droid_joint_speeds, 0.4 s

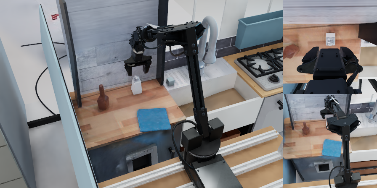R joints 8 23 6 3 53 5, 386 52 250, 15 2 -99, 0 -100 -2, 51. Camera -426 306 896, 71 -23 -67, -32 -95 0

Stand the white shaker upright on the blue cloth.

[0.00, 0.06, -0.01, 0.00, -0.06, 0.00, 0.11]
